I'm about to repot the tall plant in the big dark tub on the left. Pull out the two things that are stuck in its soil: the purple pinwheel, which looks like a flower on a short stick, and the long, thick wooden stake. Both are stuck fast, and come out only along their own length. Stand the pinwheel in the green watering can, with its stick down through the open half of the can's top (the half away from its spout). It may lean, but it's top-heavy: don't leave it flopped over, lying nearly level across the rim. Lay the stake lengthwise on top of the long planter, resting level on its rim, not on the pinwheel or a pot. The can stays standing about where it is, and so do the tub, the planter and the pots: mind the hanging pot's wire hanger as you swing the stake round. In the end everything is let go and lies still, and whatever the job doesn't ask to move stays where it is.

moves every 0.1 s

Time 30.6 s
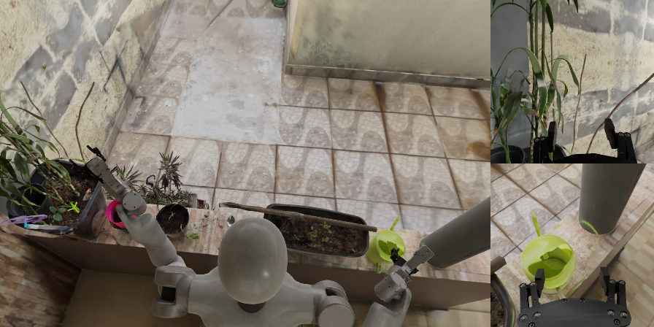C557 R666794330564557551563500422071e583774229 L366713397423484562563491577062e439790321

L479525488497494494505
L478527487497493494505
L479526488497493494500
L480526488498493494500
L479527487498493494500
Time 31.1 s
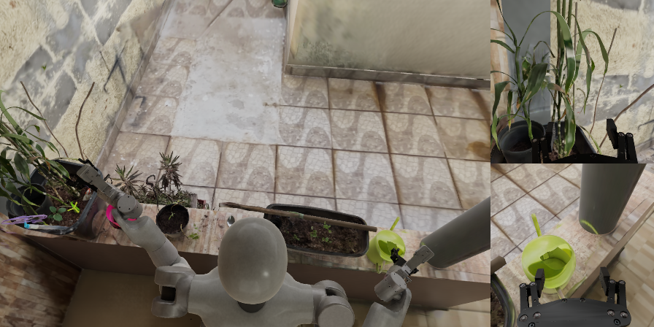C557 R666794330564557551563500422071e583774229 L355726391415496552552489584066e442791320

L480525488497494494500
L479525487497493494500
L479526486498493494500
L481525488499493494500
L483525486499492494500
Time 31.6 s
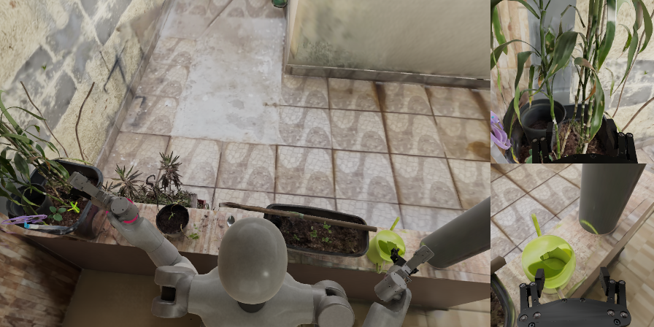C557 R666794330564557551563500422071e583774229 L345739384409508541540487591066e445791320

L484526484500491494500e505501500
L485525484500491495500e503501499
L487526483500490495500
L489528480502488494500
L491527482502488495500
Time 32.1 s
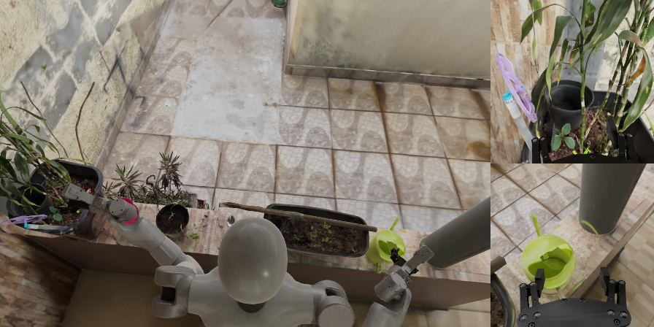C557 R666794330564557551563500422071e583774229 L338753375404516523520483596066e449791321

L492527481503488495500e508500501
L493527479503487495500e506500500
L495522482502489496500
L497520486503491496500
L496517486503491497500
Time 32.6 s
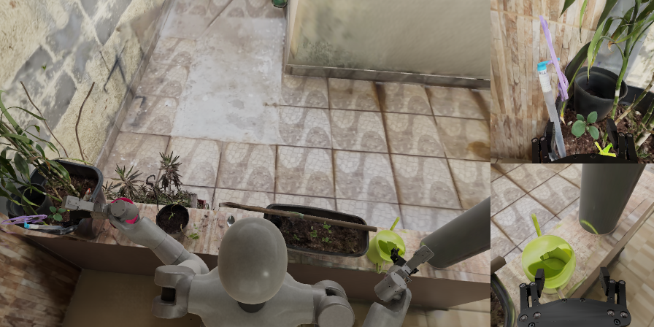C557 R666794330564557551563500422071e583774229 L335764366403523504499478597066e453791323

L497515488502492498500e496501497
L498512490501494498500e493503494
L497507492500496499500
L497505494501496499500
L497505494501496499500
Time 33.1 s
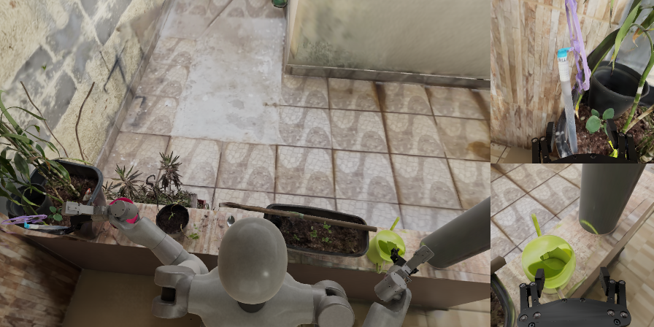C557 R666794330564557551563500422071e583774229 L334770361404526495489476596066e452791322

L498505495501497500500e493502494
L498505495501497500500e492503492
L498504495500497500500
L498503497
L499501498
